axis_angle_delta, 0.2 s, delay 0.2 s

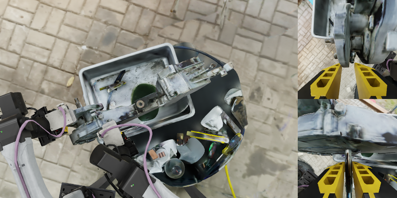R 241 157 223, 50 34 -80, 56 -83 0, 16. L 260 331 243, 22 -33 -92, -83 -56 0, 28. Camera 241 48 1193, 14 2 -99, 15 -99 0

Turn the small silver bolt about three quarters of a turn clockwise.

right position: -0.3 -0.2 -0.7; rotation: -0.51 0.81 0.30 1.7; gripper: 0.0
left position: -0.7 -0.5 -0.1; rotation: -0.58 0.81 0.00 2.7; gripper: 2.7
